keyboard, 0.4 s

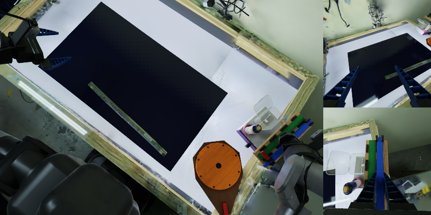R 510 770 31, 41 83 37, 66 1 -75, 18. L -324 666 353, 71 57 41, 49 1 -87, 101. Camera 927, 4 98 20, 100 -4 0

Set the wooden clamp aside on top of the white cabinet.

R> d2 f53 w4 x18
